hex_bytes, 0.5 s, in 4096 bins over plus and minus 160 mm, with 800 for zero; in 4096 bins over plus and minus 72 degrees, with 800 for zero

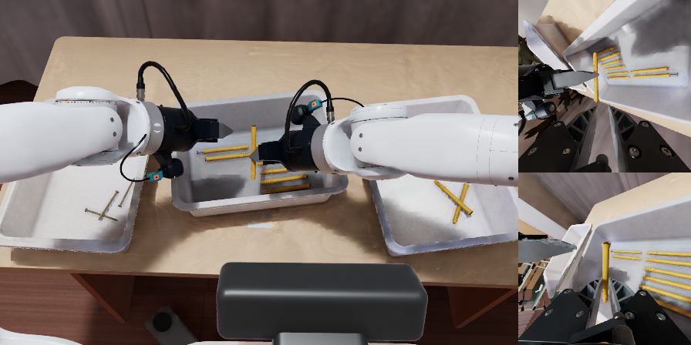R -7 707 455, -70 64 31, 71 58 40, 7. L -59 656 481, 68 60 42, -73 56 39, 15. Camera 835, 0 86 51, 100 0 0

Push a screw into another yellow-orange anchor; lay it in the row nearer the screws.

8158849916CB6CD550FFFA11CE245066EA2B828CC7
